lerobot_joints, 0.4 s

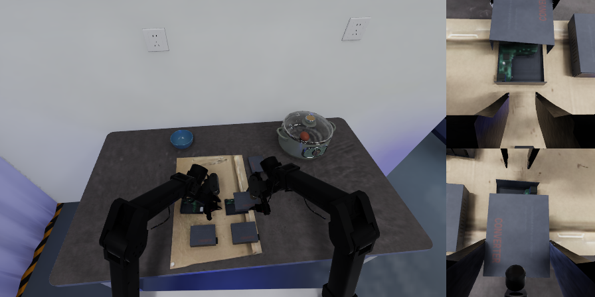R joints 20 108 79 -43 -26 -71, 368 -100 58, 8 50 -86, 99 3 11, 74. L joints -26 114 82 -36 27 55, 364 29 41, 3 -57 -82, -100 -6 0, 31. Camera -43 28 837, 67 -3 -74, -6 -100 -1
{"right_j1.pos": 19.5, "right_j2.pos": 108.0, "right_j3.pos": 78.8, "right_j4.pos": -42.7, "right_j5.pos": -25.7, "right_j6.pos": -71.1, "right_grip.pos": 81, "left_j1.pos": -25.8, "left_j2.pos": 113.8, "left_j3.pos": 82.0, "left_j4.pos": -35.9, "left_j5.pos": 27.4, "left_j6.pos": 55.2, "left_grip.pos": 34}

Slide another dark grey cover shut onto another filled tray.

{"right_j1.pos": 20.0, "right_j2.pos": 107.9, "right_j3.pos": 78.3, "right_j4.pos": -41.9, "right_j5.pos": -25.7, "right_j6.pos": -71.5, "right_grip.pos": 36, "left_j1.pos": -25.8, "left_j2.pos": 113.8, "left_j3.pos": 82.0, "left_j4.pos": -35.9, "left_j5.pos": 27.4, "left_j6.pos": 55.2, "left_grip.pos": 33}
